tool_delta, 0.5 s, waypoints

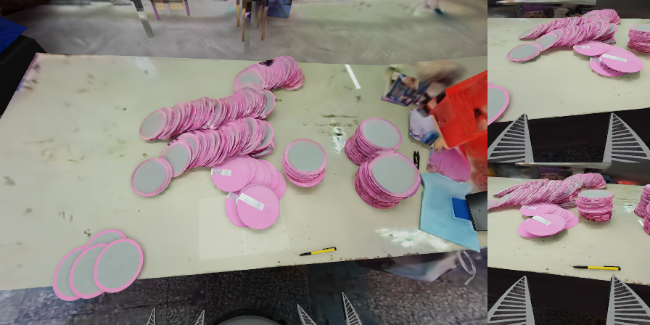R 229 649 -111, -16 60 78, 98 0 21, 119. L -162 649 -134, 3 60 80, 100 0 -3, 119. Base. Camera 777, 2 89 45, 100 -2 0

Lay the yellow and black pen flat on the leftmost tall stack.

R500500500 L500500500500500500499 B524501507
